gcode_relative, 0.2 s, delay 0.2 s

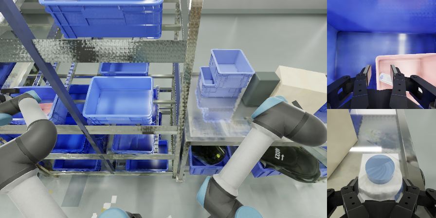R 585 -815 66, 0 -73 -69, -100 0 0, 68. L 639 915 166, 55 -9 -83, -2 -100 10, 35. Camera -74 65 946, 66 0 -75, 0 -100 0

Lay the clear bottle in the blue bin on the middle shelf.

T1 G91 G1 X-0.2 Y0.1 Z4.3 A0.0 B0.0 C0.0 S28.5
T2 G91 G1 X-5.3 Y0.6 Z9.2 A0.0 B0.0 C0.0 S35.4
